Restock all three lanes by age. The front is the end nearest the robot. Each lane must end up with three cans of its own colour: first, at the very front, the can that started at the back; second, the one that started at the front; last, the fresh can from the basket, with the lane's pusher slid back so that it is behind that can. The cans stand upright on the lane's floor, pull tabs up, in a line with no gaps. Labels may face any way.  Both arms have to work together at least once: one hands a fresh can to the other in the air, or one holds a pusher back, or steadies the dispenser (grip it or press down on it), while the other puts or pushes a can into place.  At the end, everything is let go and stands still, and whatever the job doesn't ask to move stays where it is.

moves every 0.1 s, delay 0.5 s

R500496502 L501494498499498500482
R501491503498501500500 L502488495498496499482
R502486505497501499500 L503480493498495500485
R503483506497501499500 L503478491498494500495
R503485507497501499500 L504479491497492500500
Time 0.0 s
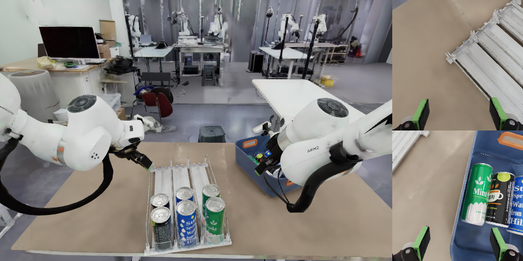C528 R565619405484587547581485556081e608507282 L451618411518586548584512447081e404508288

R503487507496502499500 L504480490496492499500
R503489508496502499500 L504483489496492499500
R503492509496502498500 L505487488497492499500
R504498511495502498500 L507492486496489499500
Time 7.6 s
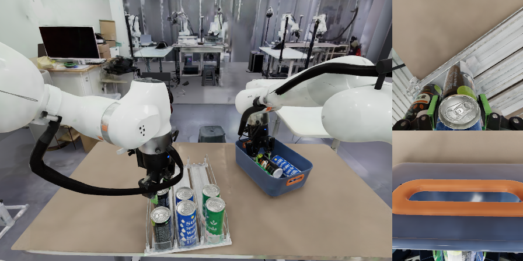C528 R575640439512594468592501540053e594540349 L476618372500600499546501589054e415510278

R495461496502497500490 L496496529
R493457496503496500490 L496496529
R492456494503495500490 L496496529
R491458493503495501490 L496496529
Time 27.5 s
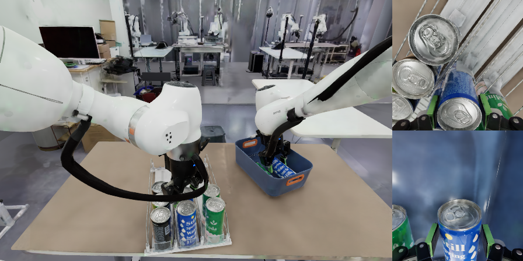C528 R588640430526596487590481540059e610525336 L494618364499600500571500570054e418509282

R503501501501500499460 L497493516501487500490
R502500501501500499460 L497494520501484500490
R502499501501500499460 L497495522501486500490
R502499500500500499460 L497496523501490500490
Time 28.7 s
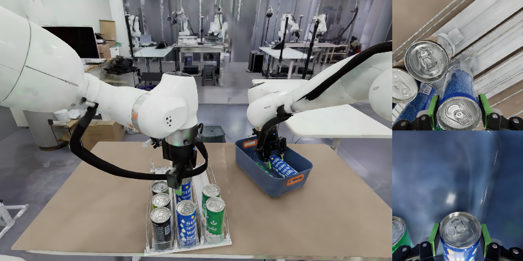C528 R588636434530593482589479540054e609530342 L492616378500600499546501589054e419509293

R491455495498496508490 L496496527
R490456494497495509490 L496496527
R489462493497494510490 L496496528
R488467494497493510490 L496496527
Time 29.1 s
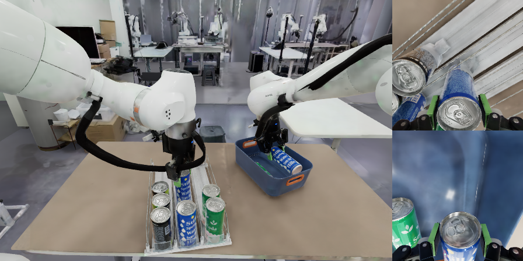C528 R587624434527594481589483542054e608527338 L491616388500600499546501589054e418510301

R481475491499490510490 L496496527
R475477488501487510490 L497496526
R463479483506483512490 L497496525
R456481480510479514490 L497496523
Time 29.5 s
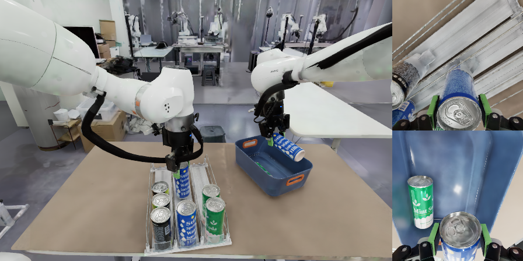C528 R582606432516597480587495549054e608522333 L490616397500600499546501589054e417511310

R449484476513476515490 L497496521
R445485474514475516490 L497496520
R442488474514476518490 L498496519
R443489475514478518490 L498496517
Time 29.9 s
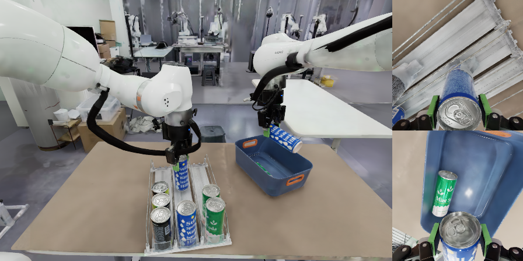C528 R571597429505599484575507565054e607518325 L489616407500600499546501589054e416513318

R446493477512482518490 L498496514
R448495478510486518490 L498496512
R452499480507488521490 L499496508
R453501481505490523490 L499496505
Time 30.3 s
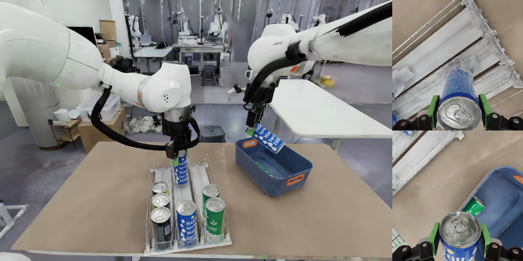C528 R548590419484599502545505589054e602511307 L488616414500600499546501589054e416515324

R454504481503490525490 L499496503
R452504480503488527490 L499496503
R452505481502487528490 L500496503
R454507483501488528490 L500497501
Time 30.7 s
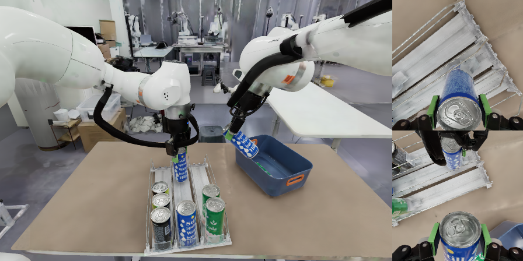C528 R525588409457590510522500597054e598508295 L487616417500600499546501589054e415516327

R459506485500489526490 L500498500
R463504486501490524490
R471502490501492518490
R476500492500494514490
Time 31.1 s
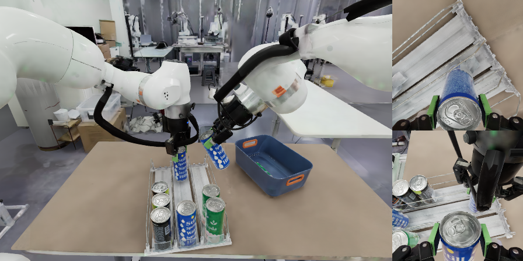C528 R508590402429571504507502600054e598509295 L487616418500600499546501589054e415517327

R487497497500497507490
R495496500500499503490
R500495501
R499496499
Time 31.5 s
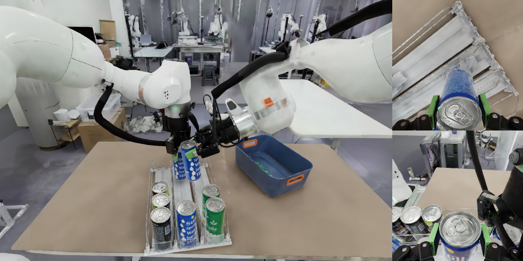C528 R491595394409540490490501599054e599511307 L487615418500600500546501589054e416517327

R499497499
R499497499
R499498500
hold
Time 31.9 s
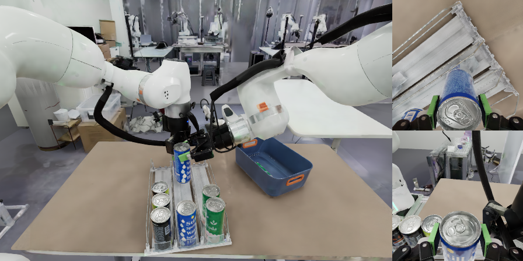C528 R488595394407534488487501599054e599512312 L487615418499600500546501589054e416517327

hold
hold
hold
hold
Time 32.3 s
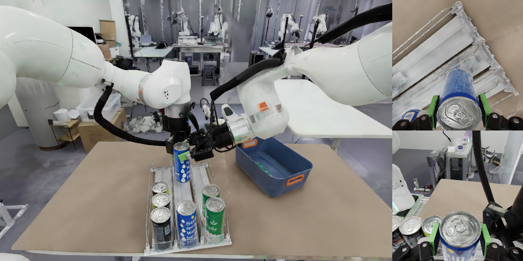C528 R487594393407534488487501599054e599512312 L487615418499600500546501589054e416516327

R500504500
R500509500
R500516500
R500520500
R500523500 L500489500
R499525501 L500479499
R499526501 L500465499500501500490
R499525501 L500460498
R500519501 L500458498500502500490
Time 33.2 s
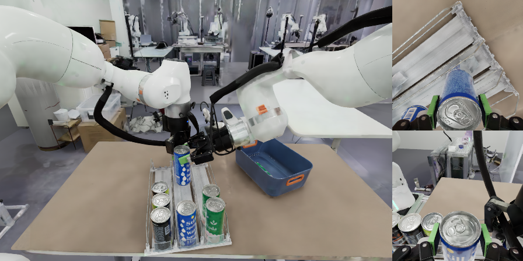C528 R487599393407534487486501599054e599513315 L487615418499600500546501589054e416516326

R500515501 L500458498
R499507501 L500462495
R499503501 L501464495498501500490
R500500502 L501473495
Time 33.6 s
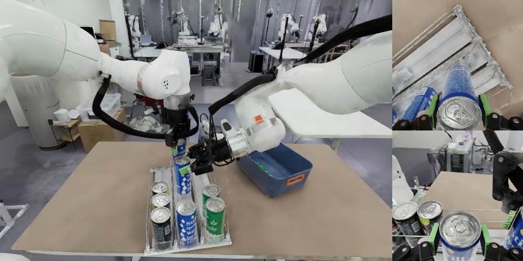C528 R487609393407534487486501599054e599516320 L487606418499600500546500589054e416515323

R501499503 L501480494498502500490
R501499503 L502489484499503500490
R501500503 L502492475499504500490
L502495458499505500490
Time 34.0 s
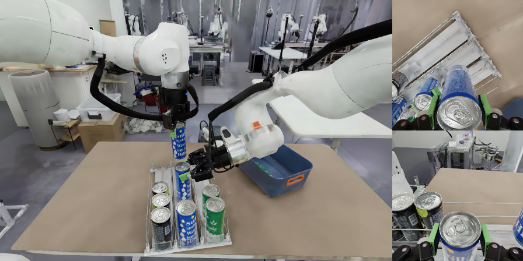C528 R487614393407534487486501599054e599517324 L487588417500600501547499588054e416513319

L503496449499505500490
L504499445500505500490
L505499446500506500490
L505502449500505499490
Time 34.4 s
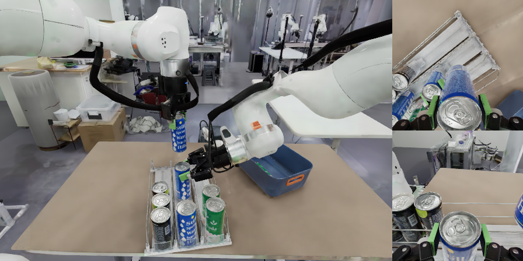C528 R487613393407534487487501599054e599517324 L487580412500600500551500586054e416512313

L505502451499504499490
L507503450499505500490
L509503447499505500490
L509503446499505500490
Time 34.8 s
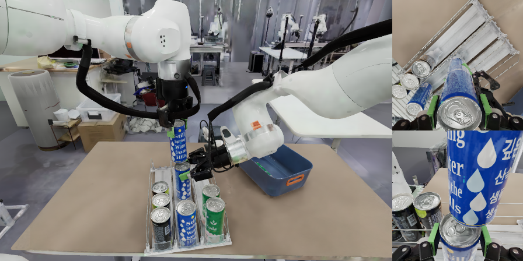C528 R487613393407534487487501599054e599517324 L489579391499600501557500582054e417509295

L508503447500505500490
L509503449499505500490
L510504452499504500490
L509504457499503501490
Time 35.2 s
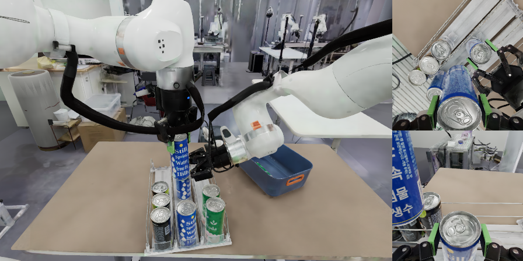C528 R487614393407534488487501599054e599517324 L491579374500600500562500578054e417510279

L508503461499503501490
L506502470
L504502477499502500490
L502503487
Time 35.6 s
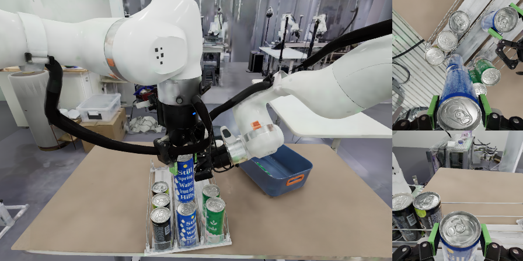C528 R487614393407534488487501599054e599517324 L495580353500600501568499574054e413513264

L500502494
hold
hold
L501501498
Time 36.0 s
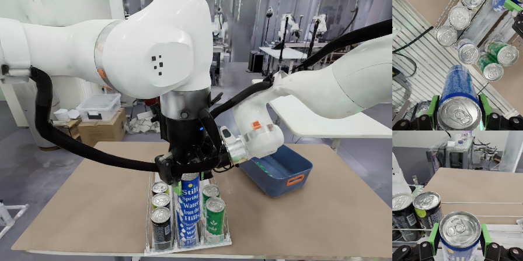C528 R487614393407534488487501599054e599517324 L498580339500600500571500571054e410516257

L501501498
L501501498
hold
hold
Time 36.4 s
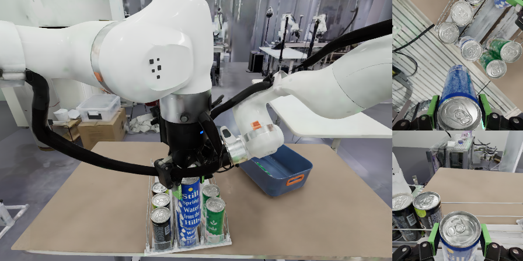C528 R487614393407534488487501599054e599517324 L498580337500600501571499570054e409516256

hold
L499506500502500502490
L498511500504500504490
L499523501506500503490
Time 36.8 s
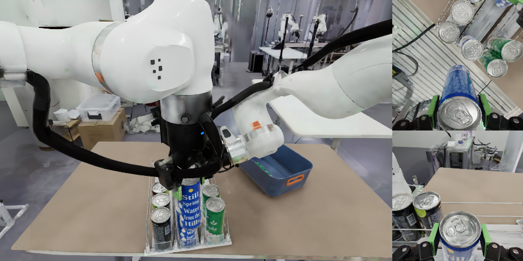C528 R487614393407534488487501599054e599517324 L498581336500600500571500570054e409516255

L500530501505500501490
L498541500504500500490
L500545497503500500490
L500539498503500500490
L501531499
L500517504
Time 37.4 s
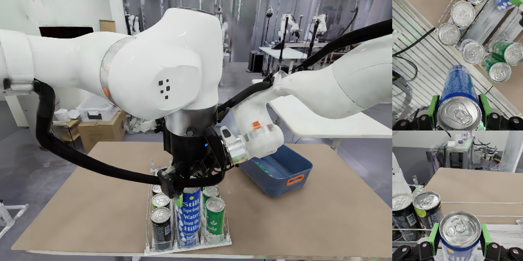C528 R487614393407534488487501599054e599517324 L498589336496600505571499570054e410517254

L500511508
L498503514
L497501517
L497500522
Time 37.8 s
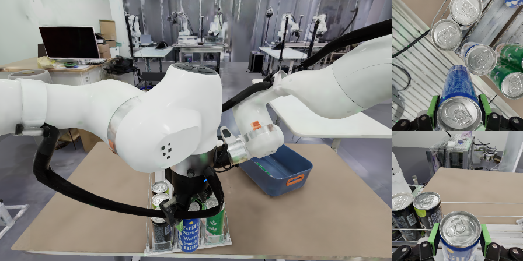C528 R487614393407534488487501599054e599517324 L498604335495600508571498570054e411517253

L497500524
L496500524
L496500523
L497500517
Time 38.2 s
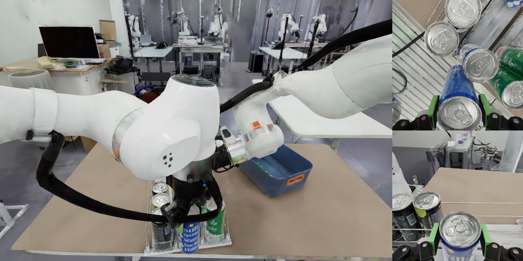C528 R487614393407534488487501599054e599517324 L498607340496600508571498570054e412516256

L498501513
L498504506
L499507503
L499513501499500500490
